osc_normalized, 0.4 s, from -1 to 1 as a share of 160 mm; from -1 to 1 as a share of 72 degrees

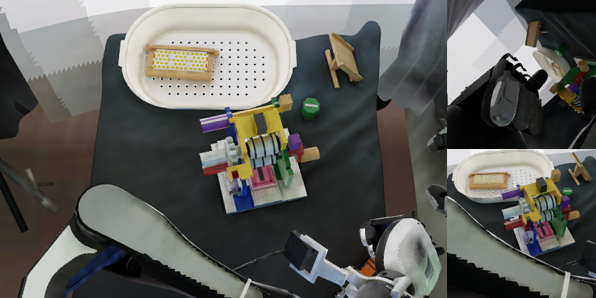R 410 -251 157, 24 54 -81, -94 -8 -33, 44, tips 13 108 82, 16 39 87, 20 76 14, 36 76 4, 53 77 -6. L 286 -165 78, -11 -14 -98, 74 -68 1, 32, tips 43 -99 62, 39 -41 65, 22 -65 6, 36 -66 -10, 51 -64 -22. Camera 148 15 843, 36 5 -93, 8 -100 -2

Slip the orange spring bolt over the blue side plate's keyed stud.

[0.000, 0.000, 0.000, 0.000, 0.000, 0.000, -0.05, 0.000, 0.000, 0.000, 0.000, 0.000, 0.000, 0.000, 0.000, 0.000, 0.000, 0.000, 0.000, 0.000, 0.000, 0.000, -0.008, -0.053, -0.043, 0.006, -0.002, -0.003, 0.36, 0.000, 0.000, 0.000, 0.000, 0.000, 0.000, 0.000, 0.000, 0.000, 0.000, 0.000, 0.000, 0.000, 0.000, 0.000]
